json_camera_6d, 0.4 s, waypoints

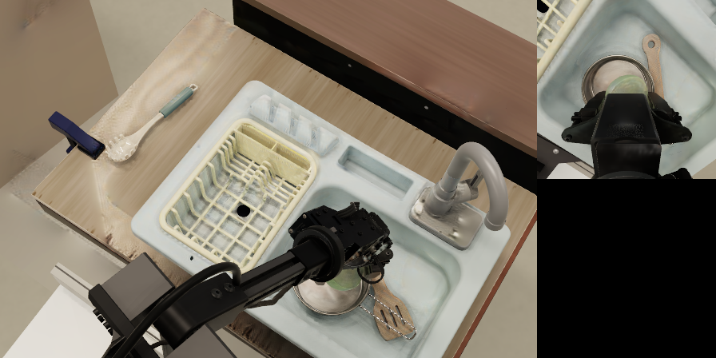R 89 109 816, -1 35 93, 99 -11 5, 49. Camera 868, 0 -43 -90
{"arm": {"position": [0.089, 0.109, 0.816], "rotation": [-0.122, -0.928, 0.351, 0.993, -0.111, 0.050], "gripper": 0.049}}

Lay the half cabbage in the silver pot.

{"arm": {"position": [0.077, 0.119, 0.838], "rotation": [-0.182, -0.918, 0.353, 0.983, -0.162, 0.084], "gripper": 0.008}}
